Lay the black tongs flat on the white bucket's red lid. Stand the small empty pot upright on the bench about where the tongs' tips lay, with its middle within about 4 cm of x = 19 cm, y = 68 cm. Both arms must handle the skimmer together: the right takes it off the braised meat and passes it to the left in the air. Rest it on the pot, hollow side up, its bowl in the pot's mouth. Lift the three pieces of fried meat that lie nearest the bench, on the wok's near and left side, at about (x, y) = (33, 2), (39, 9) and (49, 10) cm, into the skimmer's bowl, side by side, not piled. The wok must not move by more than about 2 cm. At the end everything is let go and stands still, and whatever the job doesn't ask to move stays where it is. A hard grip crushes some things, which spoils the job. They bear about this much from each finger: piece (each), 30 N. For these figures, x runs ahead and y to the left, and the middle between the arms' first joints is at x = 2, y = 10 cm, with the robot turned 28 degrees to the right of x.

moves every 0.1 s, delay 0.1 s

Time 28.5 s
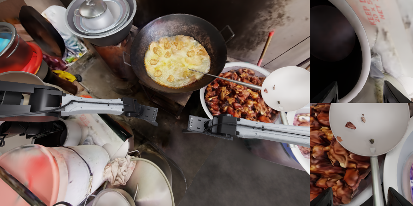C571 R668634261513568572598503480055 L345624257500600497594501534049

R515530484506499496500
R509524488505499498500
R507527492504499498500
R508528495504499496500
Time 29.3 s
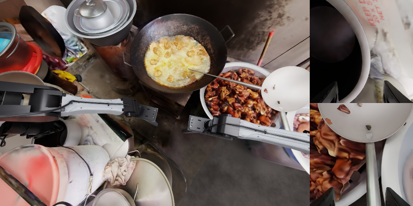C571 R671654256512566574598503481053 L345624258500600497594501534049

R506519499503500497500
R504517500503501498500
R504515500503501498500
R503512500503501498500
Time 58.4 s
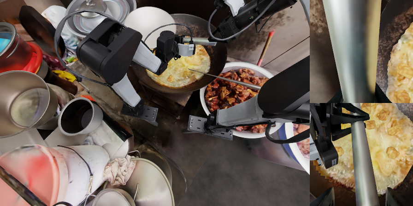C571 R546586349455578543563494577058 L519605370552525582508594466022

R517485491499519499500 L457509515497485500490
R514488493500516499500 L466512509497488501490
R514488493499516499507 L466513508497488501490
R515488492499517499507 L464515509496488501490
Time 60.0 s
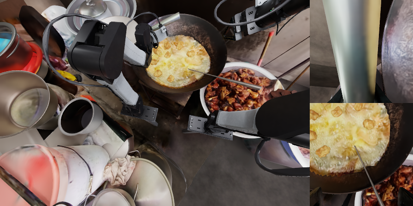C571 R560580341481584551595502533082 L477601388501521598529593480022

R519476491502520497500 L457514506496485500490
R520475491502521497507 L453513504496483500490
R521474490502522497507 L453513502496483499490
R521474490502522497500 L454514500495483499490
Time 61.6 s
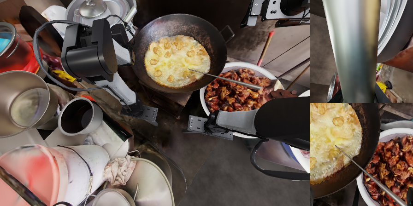C571 R572571336505586550599500489098 L426600384444520581540592504022

R501496499 L470514482496489499490
R500498499 L468515481496488498490
L461515477496485498490
L470515481495488498490
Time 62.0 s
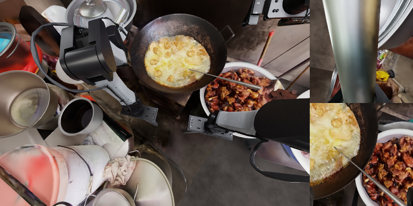C571 R572570336506586551599500488098 L415600380434520573539591511022

L471516481495488498490
L469516480495487498490
L462516477496485497490
L472516483496488498490
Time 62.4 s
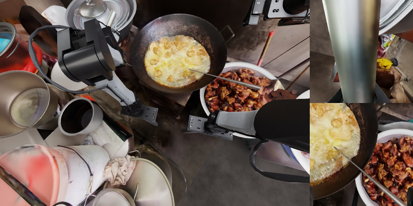C571 R572570336506586551599500488098 L405600374425520563538591517022

L473518482495488497490
L471521481494487497490
L463523476494484496490
L461527473494483496490
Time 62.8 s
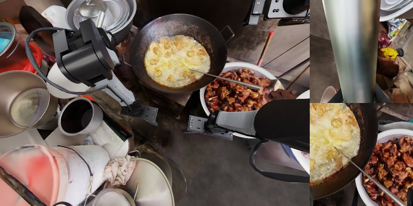C571 R572570336506586551599500488098 L395598369417519552536590524022

L463530471493482495490
L466530472493483495490
L467529470494483495490
L468530469494482495490
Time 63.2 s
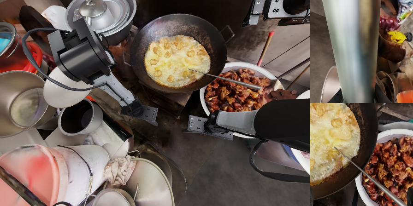C571 R572570336506586551599500488098 L383600361409520536532590531022

L470532468494483494490
L471532467494482494490
L471532465494482494490
L474533465493482494490
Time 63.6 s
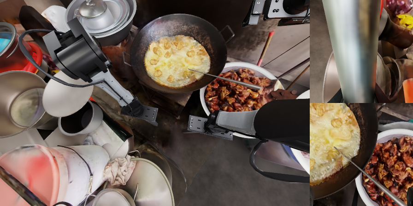C571 R572570336506586551599500488098 L372602352404521519527589537022

L474534464493482494490
L475534464493482494490
L477534465493483493490
L486531474494488493490
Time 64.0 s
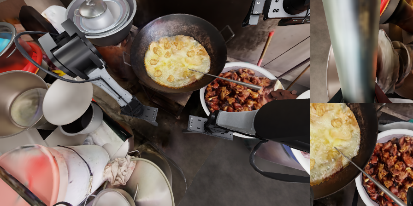C571 R572570336506586551599500488098 L363605343403523501521589541022

L489530477494489494490
L490529480494490494490
L490531480493491493490
L492530481493492493490
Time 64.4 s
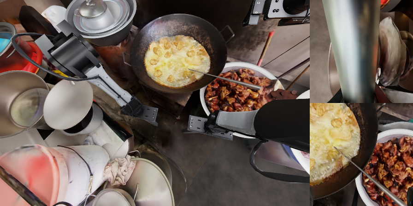C571 R572570336506586551599500488098 L358606338403523492517588544022

L495529483493493493490
L496529486494493493490
L497529486494494493490
L497529486494494493490
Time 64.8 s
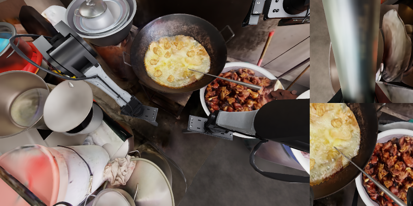C571 R572570336506586551599500488098 L356607335404524487515588545022

L497529486493494493490
L498529487493495493490
L500529489493496493490
L502528491493497493490
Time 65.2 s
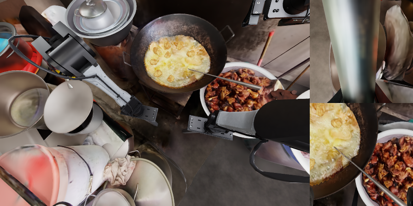C571 R572570336506586551599500488098 L354608333404524484514588546022

L503528493493497493490
L503527493493498493490
L503528493493498493490
L504528493493498493490
L503523494494498494490
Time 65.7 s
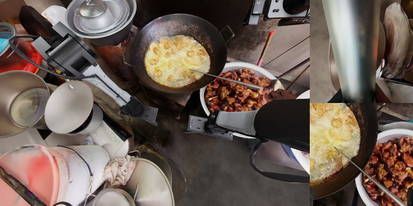C571 R572570336506586551599500488098 L354611333405526483516588544022

L503514494496498497490
L502507496
L502504496
L502503498
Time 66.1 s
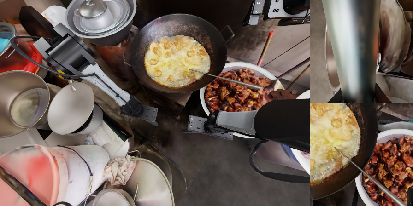C571 R572570336506586551599500488098 L354614332406528480518589542022

L502503498
L502503499
L502503499
L502503499
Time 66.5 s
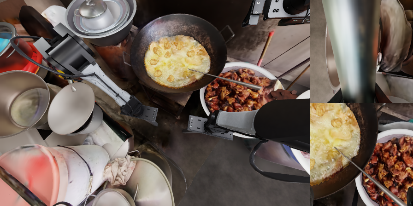C571 R572570336506586551599500488098 L354614332406528480518589542022

L501502499
hold
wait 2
L493509497
L485518494
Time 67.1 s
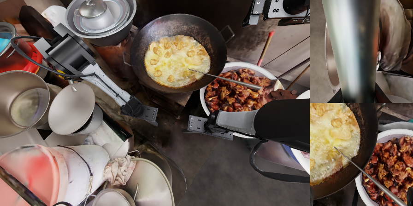C571 R572570336506586551599500488098 L354614331406527480517589542022

L480526491498501498490
L477525494498502498490
L476517498500503500490
L475508502502504502490
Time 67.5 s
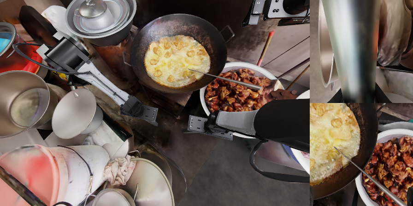C571 R572570336506586551599500488098 L349626325408530476519590539022

L479500506503504503490
L482499507502504503490
L483498507502504504490
L483499506502504503490
